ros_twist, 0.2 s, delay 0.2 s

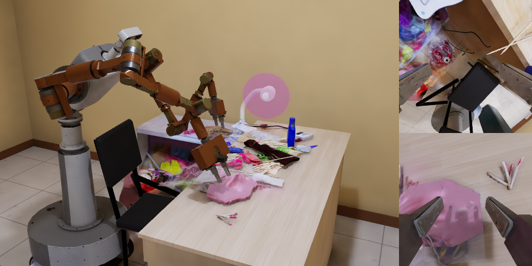R 664 -262 106, 51 -9 -85, -29 -95 -7, 52. L 427 452 61, 23 0 -97, 63 -76 15, 84. Camera 1074 -1681 824, -32 88 -34, 94 34 0

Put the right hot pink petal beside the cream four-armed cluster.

right_twist: {linear: {x: -0.068, y: 0.263, z: 0.003}, angular: {x: -0.06, y: 0.09, z: 0.25}}
right_gripper: {position: 0.052}
left_twist: {linear: {x: 0.000, y: 0.000, z: 0.000}, angular: {x: 0.00, y: 0.00, z: 0.00}}
left_gripper: {position: 0.084}
